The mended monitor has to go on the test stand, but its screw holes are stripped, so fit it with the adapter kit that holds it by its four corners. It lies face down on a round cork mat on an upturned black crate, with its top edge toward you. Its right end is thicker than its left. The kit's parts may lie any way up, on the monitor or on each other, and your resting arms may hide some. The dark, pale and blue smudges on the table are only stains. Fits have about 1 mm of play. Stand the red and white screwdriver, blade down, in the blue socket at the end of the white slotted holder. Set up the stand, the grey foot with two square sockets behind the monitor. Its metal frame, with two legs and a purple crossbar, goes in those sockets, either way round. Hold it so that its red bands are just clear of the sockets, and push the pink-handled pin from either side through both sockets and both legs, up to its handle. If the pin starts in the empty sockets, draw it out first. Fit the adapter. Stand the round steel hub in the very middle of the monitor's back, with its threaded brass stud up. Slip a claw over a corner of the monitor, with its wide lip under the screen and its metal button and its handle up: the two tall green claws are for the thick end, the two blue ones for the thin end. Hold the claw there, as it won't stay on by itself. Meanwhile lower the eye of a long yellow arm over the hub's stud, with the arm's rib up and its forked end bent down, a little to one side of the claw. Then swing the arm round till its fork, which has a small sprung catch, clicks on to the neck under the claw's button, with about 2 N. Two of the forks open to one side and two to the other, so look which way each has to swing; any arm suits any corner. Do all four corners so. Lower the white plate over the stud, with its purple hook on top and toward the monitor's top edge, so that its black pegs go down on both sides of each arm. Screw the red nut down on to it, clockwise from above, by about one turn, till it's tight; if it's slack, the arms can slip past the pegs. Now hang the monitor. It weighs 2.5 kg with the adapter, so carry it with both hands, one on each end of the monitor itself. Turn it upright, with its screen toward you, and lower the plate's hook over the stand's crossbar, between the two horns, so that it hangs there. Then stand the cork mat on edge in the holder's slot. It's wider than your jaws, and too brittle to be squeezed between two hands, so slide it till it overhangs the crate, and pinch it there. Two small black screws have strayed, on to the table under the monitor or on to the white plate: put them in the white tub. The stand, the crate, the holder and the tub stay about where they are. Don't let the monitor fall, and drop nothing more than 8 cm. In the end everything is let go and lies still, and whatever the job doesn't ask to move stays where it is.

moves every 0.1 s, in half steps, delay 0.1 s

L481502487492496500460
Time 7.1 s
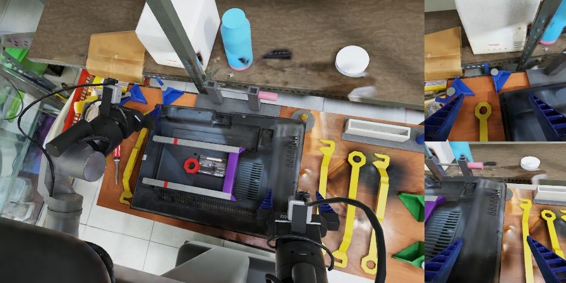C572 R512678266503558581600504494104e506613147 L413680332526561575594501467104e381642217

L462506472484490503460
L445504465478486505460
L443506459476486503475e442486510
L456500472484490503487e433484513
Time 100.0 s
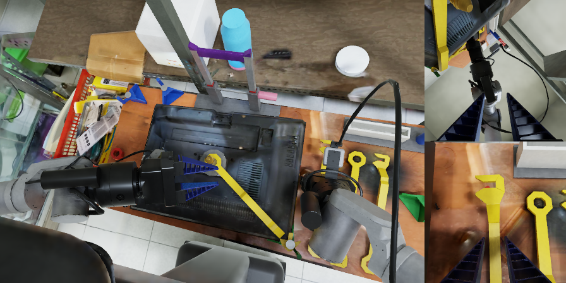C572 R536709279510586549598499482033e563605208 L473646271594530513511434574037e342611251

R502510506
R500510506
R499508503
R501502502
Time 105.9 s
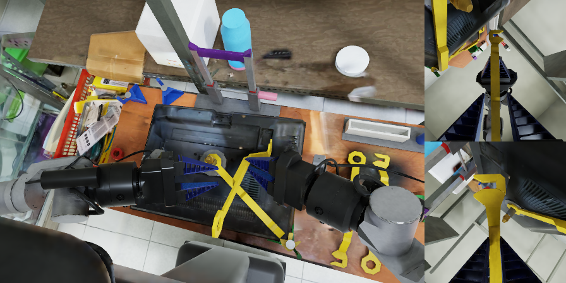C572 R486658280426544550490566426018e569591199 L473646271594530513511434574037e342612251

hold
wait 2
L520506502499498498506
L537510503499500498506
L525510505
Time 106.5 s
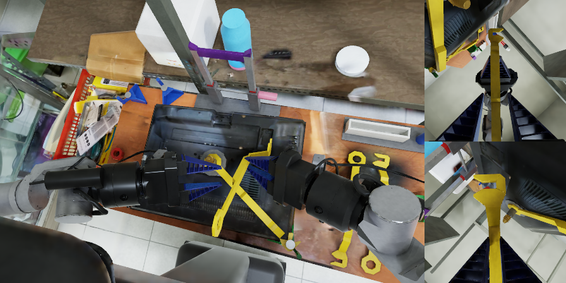C572 R486658280426544550489566426018e568592199 L476646271595530513511434574041e343614251

L521510506
L524510503
L524508503
L516508505
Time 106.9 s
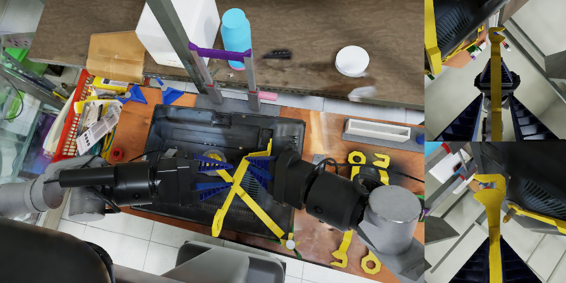C572 R486658280426544550489567426018e568592199 L481648272595530513511434574042e348619251

L514506504
L514506504
L514504504
L512506505
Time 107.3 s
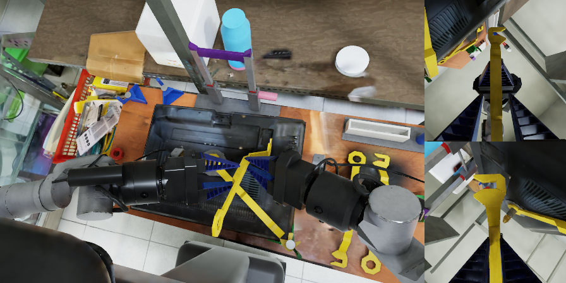C572 R486658280426544550489567426018e568592199 L484649272595530513511434574042e351622252

L512506505
L509504503
L504502501
hold
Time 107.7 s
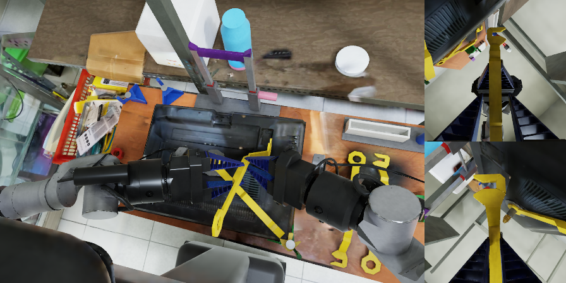C572 R486658280426544550489567426018e568592199 L486649273595529513511434574042e353624252

hold
hold
L500502500502498499460
L500502500502500499460
L499502498498500501473
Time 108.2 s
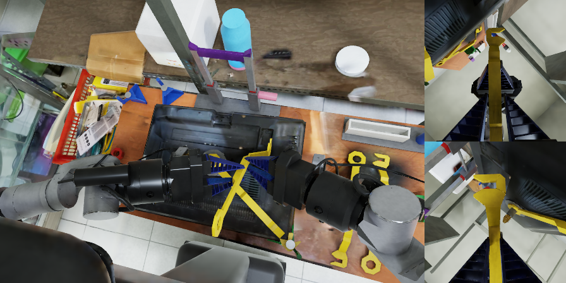C572 R486658280426544550489567426018e568592199 L486649273595529513510433574023e353624251

L498500501500500500484
L498500501500500500483
L500500500500500500483
hold
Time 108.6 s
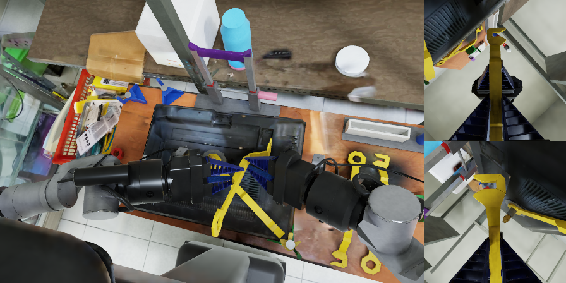C572 R486658280425544550489567426018e568592199 L486650273595529513510433574018e353624252

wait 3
R500500500500500500522
R500500500500500500522
R500500500500500500517
hold
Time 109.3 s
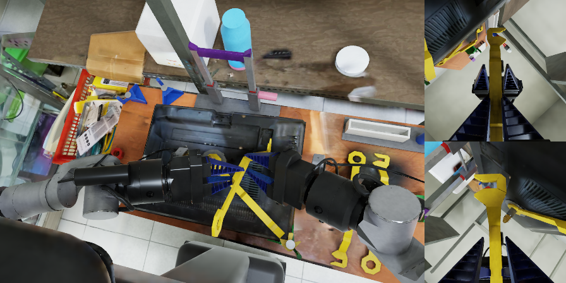C572 R486658280425544550489567426037e568592199 L486650273595530513511433574018e353624252

hold
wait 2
R522486485
R545474469
R560484471500498492500
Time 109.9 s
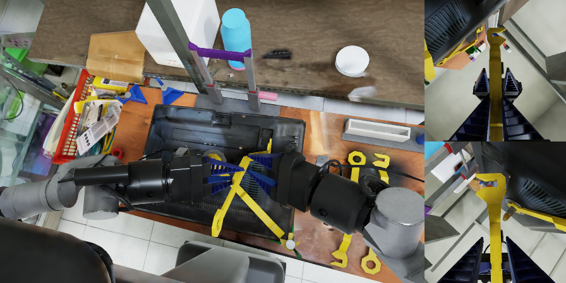C572 R489656278425544550490567426038e569589198 L486650273595530513511433574018e353624252

R566498477500492485500
R560502483500492485500
R562512489500492481500e502476493
R564520491501488477500e501480497
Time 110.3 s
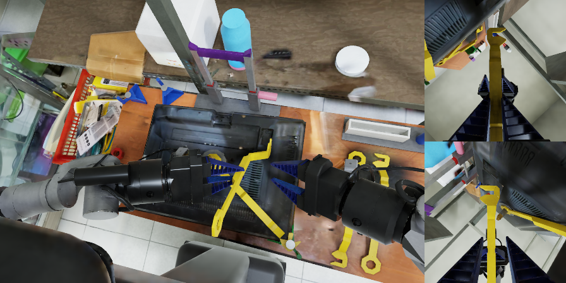C572 R501656274427551546500567426038e570579195 L486650273595530513511433574018e353624252

R559518494502490480500
R559516494502488480500 L495496504506504505490
R565520492503486476500 L491492505511508509490
R560518496502490479500 L492490502513510507490
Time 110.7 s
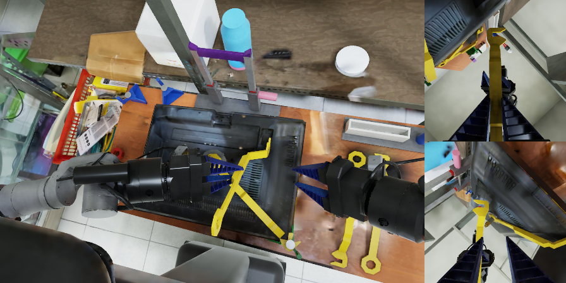C572 R514660272432561540518567428038e570575195 L485650273594532512513432572018e353622254

R556518493500490479500 L492486502515514508490
R565520492501486477500 L489486505519516513490
R559516494502488480500 L489484505519514513490
R559516494502490480500 L489486504517514514490
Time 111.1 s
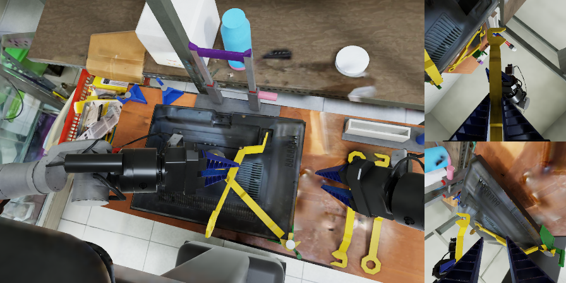C572 R526664270439571535535564431038e571572197 L483647275592537508525426562018e352614262

R566520490501486477500 L489486504519518513490
R558518492502488479500 L491486505518516511490
R557518495502490479500 L489488505516514512490
R565520492501488477500 L487486504519516515490
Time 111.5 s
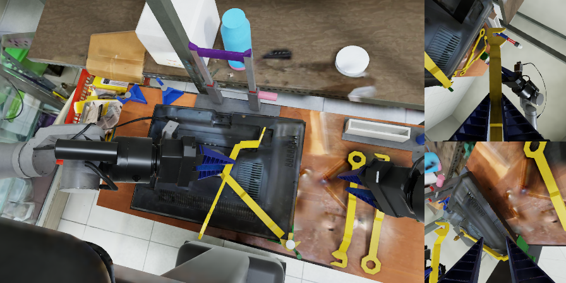C572 R539667268448580531550558436038e571570198 L481644276589545503537422550018e352604271

R557516495502488480500 L488488508519514513490
R558516492502488480500 L491488505516516512490
R564520491501488477500 L490492507519516513490
R556516493500490479500 L492494513518514511490e507470517
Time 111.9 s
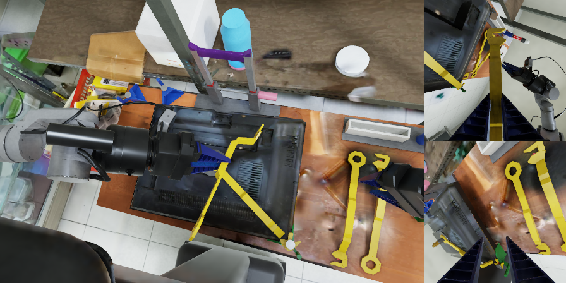C572 R551671266459587528565549442038e571570199 L479642277585553499550420535018e353594277

R557516495500488481500 L493498511517514514490
R565520492501486477500e501512497 L494498514519514515490
R556518493502490480500 L497496511516514512490
R555516493502490480500 L500502513516514512490
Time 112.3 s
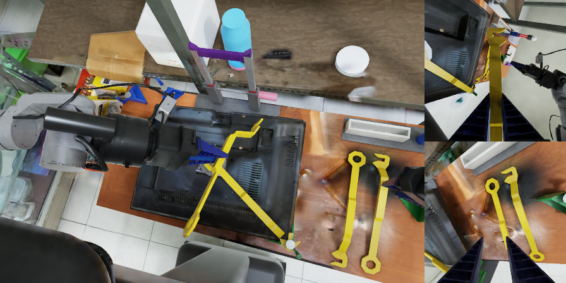C572 R564675265471592525577538449038e571571200 L477641280580560498560422519018e356589281

R564520491501488477500 L501506516519516513490
R554516492500490481500 L502506512516514512490
R556516493502490480500 L505508515516514512490
R565520492503486476500 L505512517519518513490
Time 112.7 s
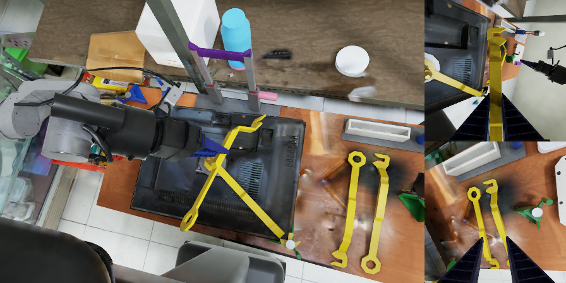C572 R576678263484596524586526456038e571572200 L478642282574567497567426502018e360585284

R556518491500488481500 L505510517516514510490
R554518492500490481500 L509514516518514509490
R565520492501488477500 L512522517521518512490
R552518492501490483500 L509518516516514512490
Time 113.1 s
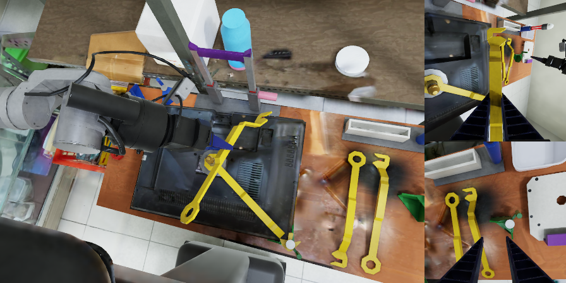C572 R589682262497597525593512465038e571573200 L480645285568573498572432484018e367584287

R544514495502490485500 L513520521517516514490
R548514493503490482500 L518526524524522516490
R528510495501496489500 L521528527526522515490e553506515
R506506494 L519530528526522515490e554506511
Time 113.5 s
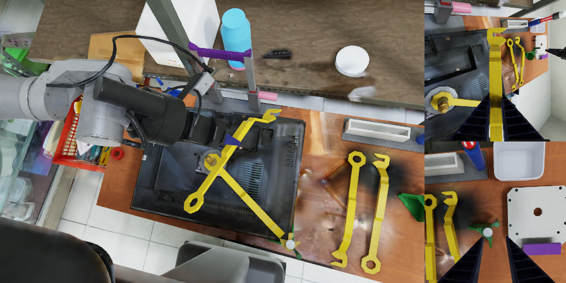C572 R599685261507596526596501472038e571575199 L483650290561579500574443464018e376583291

L520530529524522516490
L520530529526522517490
L520530529526522517490
L518530526524524518490
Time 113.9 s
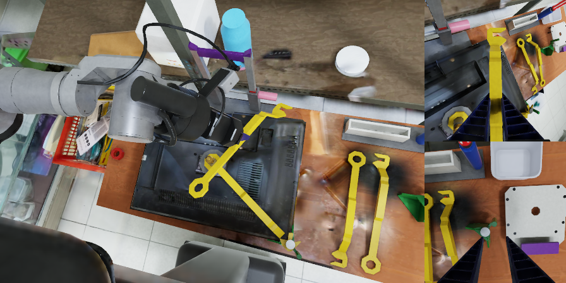C572 R600685260508596526596500472038e571575199 L488656295552585506572460442018e388583293

L518530530526522517490
L518528530526522517490
L517528526524522516490
L514524525521518512490
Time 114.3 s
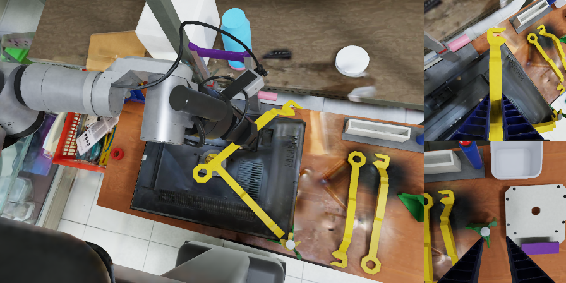C572 R600685260508596526596500472038e571575199 L492662300544589514563481425018e399582293

L510518520516512510490
L507514517513510508490
L505512515513510508490
L504512513511508507490
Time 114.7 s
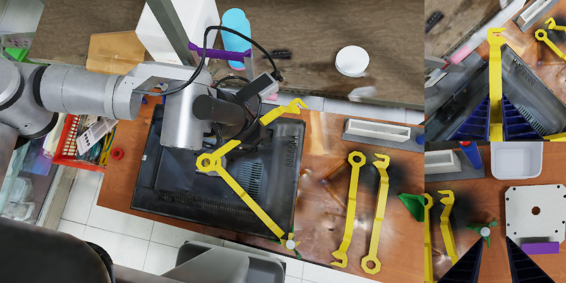C572 R600685260508596526596500472038e571575199 L495665304540590520556493418018e406583292

L503510510508506504490e511510496
L503508510506504505490e508510498
L501510504504502501490
L501510504506502494490
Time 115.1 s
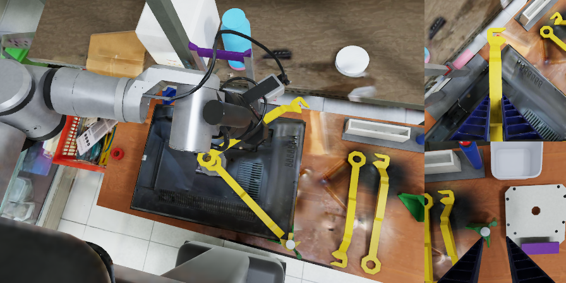C572 R600685260508596526596500472038e571575199 L496667305538590523553500415018e409584291

L497514499506502494490
L495510497
L497504497
hold
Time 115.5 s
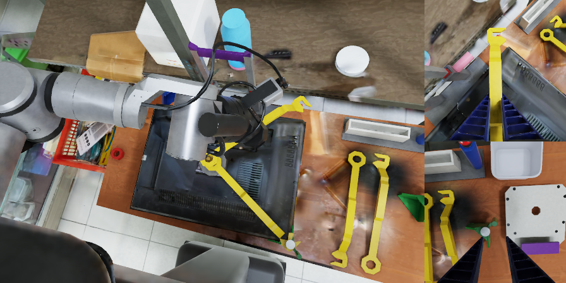C572 R599685260508596526596500472038e571576200 L497669306541587526552501415018e407585291

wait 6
R501516504
R503532510
R504536507
R506528506
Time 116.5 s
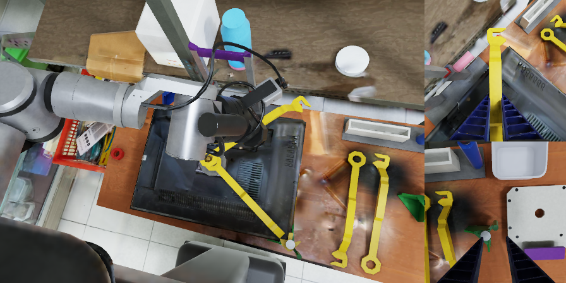C572 R599690262507596526596500472038e571580200 L496669306541587526552501415018e407585291

R504522505
R503514503
R503512503
R505512503
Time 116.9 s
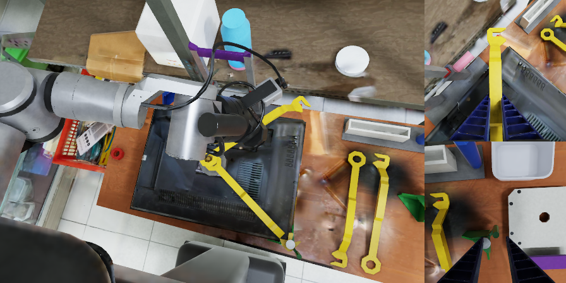C572 R600694263508596526596500472038e570585202 L496669306541587526552501415018e407585291

R503512501
R504510501
R503510501
R503510501
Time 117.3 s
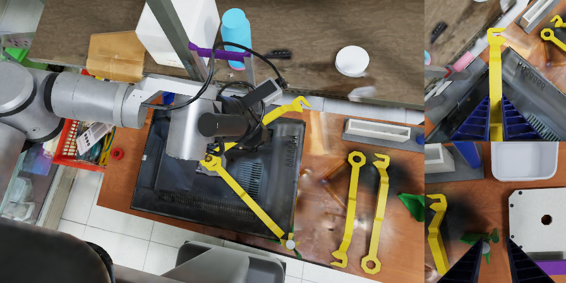C572 R600696264508596526596500472038e570587203 L496669306541587526552501415018e407585291

R502508499
R503504497
hold
hold
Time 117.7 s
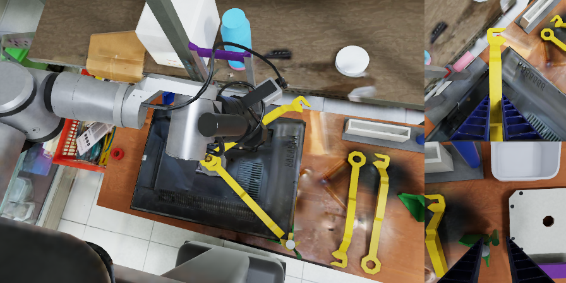C572 R600698264508596526596500472038e569589203 L496669306541587526552501415018e407585291

hold
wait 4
R500500500500500500462
R500500500500500500462
R500500500500500500477
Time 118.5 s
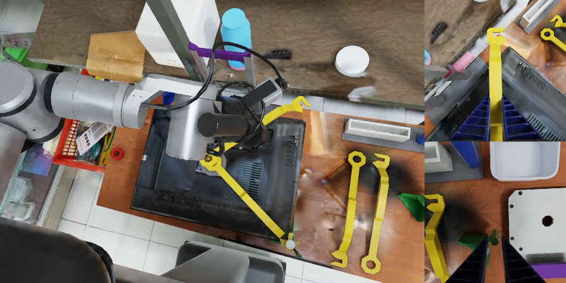C572 R600698264508596526596500472017e569588203 L496669306541587526552501415018e407585291

R500500500500500500490
R500500500500500500490
R500500500500500500490
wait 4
R500472500
R500444500
R485432526504504505490
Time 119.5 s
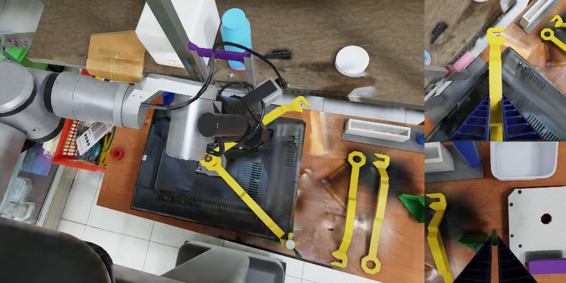C572 R600694263508596526596500472011e570586203 L496669306541587526552501415018e407585291

R464438545505508511490
R457452557507510510490
R458466559507512510490
R455476558505512511490
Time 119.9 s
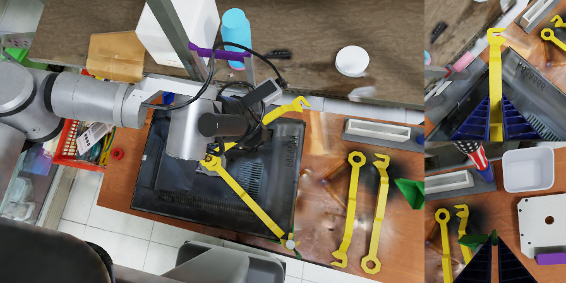C572 R594683271503596528593507465011e571580204 L496669306541587526552501415018e407585291

R456476560507510510490
R456476560507508510490
R457478557505508511490
R455482558506506506490
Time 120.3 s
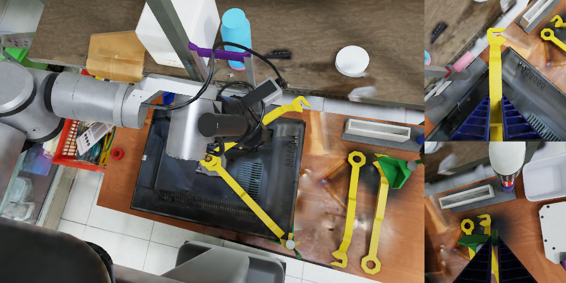C572 R585679282498595532589516458011e570582208 L496669306541587526552501415018e407585291

R455486558505504503490
R448488556503502503490
R448492556501498502490
R450498555e487532540
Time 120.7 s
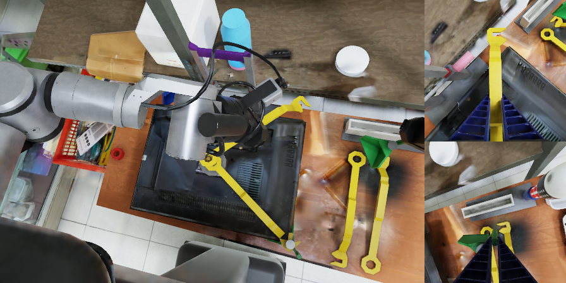C572 R575677294496594534587520455011e569585213 L496669306541587526552501415018e407585291

R450500555499496498490e485532540
R450500555501492496490
R450504553500488492490
R450510549497486490490
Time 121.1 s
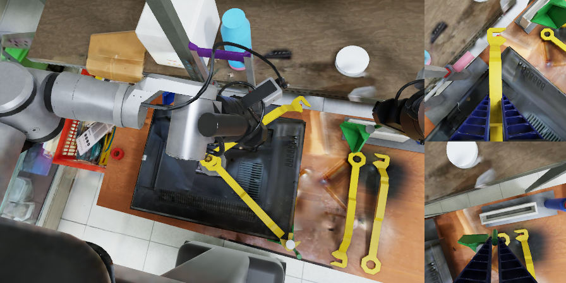C572 R565678304497594533590517459011e566591223 L496669306541587526552501415018e407585291

R448510550495486491490
R450512549495486491490
R451512551497484490490
R455512545497486490490
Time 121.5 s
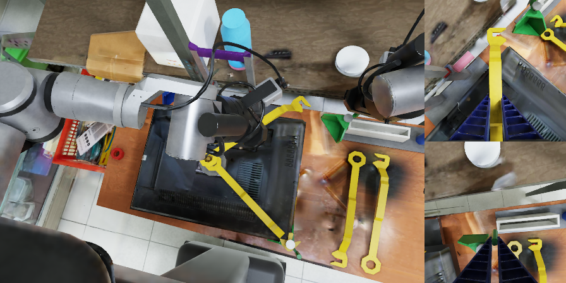C572 R554681314500596529595509469011e560596234 L496669306541587526552501415018e407585291

R462508539497490490490
R472506530498490492490
R479504526498492494490
R485504519498496494490
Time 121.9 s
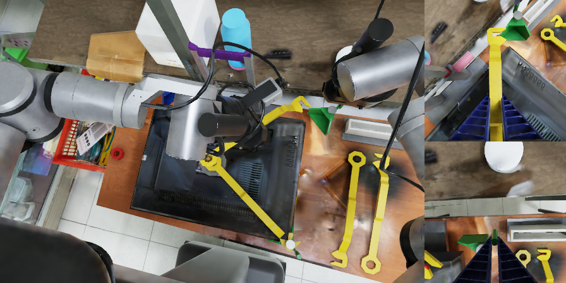C572 R546683321503596527597503477011e553598243 L496669306541587526552501415018e407585291

R490500514
R491500505499498498490
R490500501
R486500502
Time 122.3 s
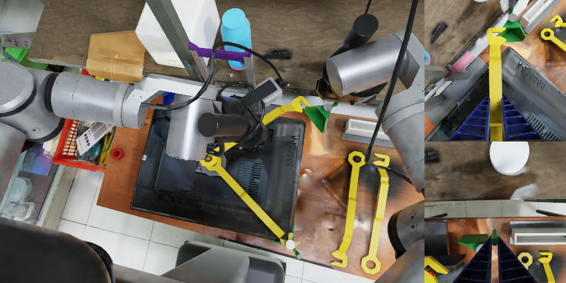C572 R544684323505596526598501478011e550599246 L496669306541587526552501415018e407585291

R487500504500498500490
R486500502
R488498502499498498490
R488498502
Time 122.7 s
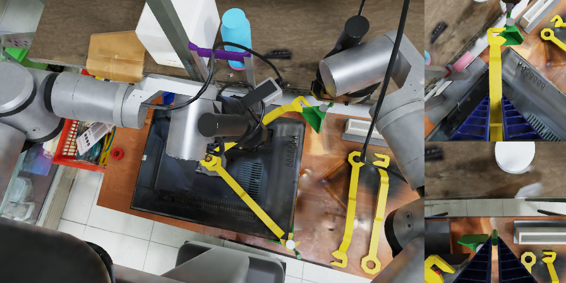C572 R542684323505597526598501479011e549599247 L496669306541587526552501415018e407585291

R490498503
R497498503
hold
hold
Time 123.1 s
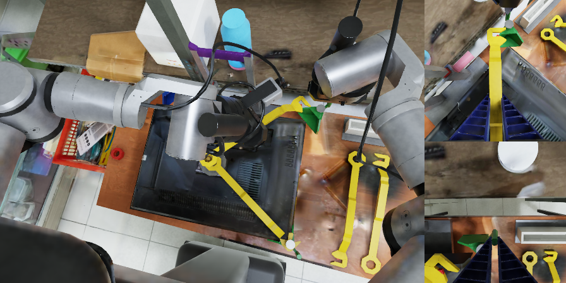C572 R540684323505597526598500480011e549599247 L496669306541587526552501415018e407586291

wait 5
R491500492499498498490 L498504501503500497490
R481500487 L497508499505500494490
R479498486 L498510494503500495490
R483496484 L501508496503500495490
R485496486 L502504499
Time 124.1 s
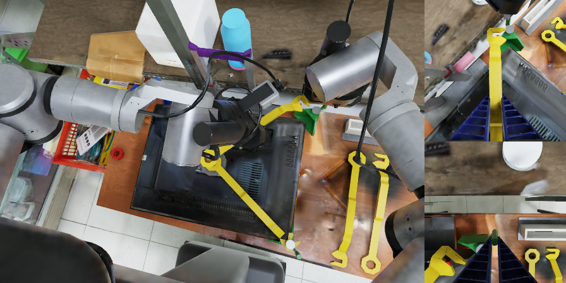C572 R537683321506596526598499480011e550599246 L496670306544585529552502415018e405587291

R486496488 L500502500
R486498488 L499500503
R486502488 L496500501501500497490
R484502488 L497500499
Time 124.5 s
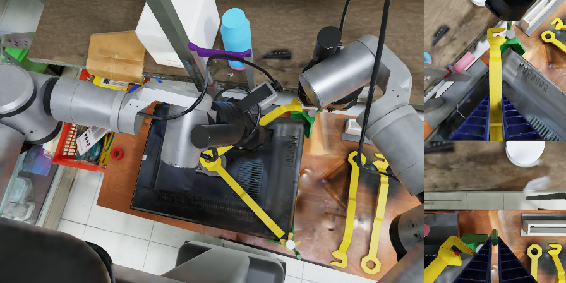C572 R534682319506596526598499480011e551599245 L496670306545584529552502415018e405587291

R488502489 L498502494
R489502491 L500504494
R491502490 L503504495
R491502492 L505502496
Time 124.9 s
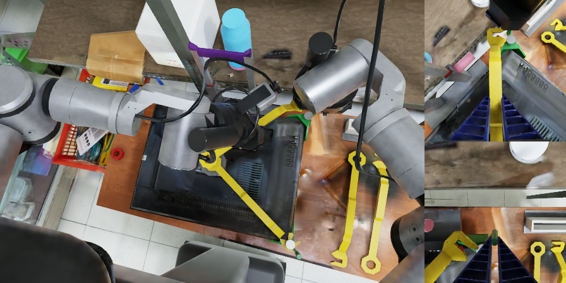C572 R531682318506596526598499480011e551599245 L496670306545584530552502415018e404588291

R494502495 L508502498
R497502497 L506500500
L505500503
L503498503
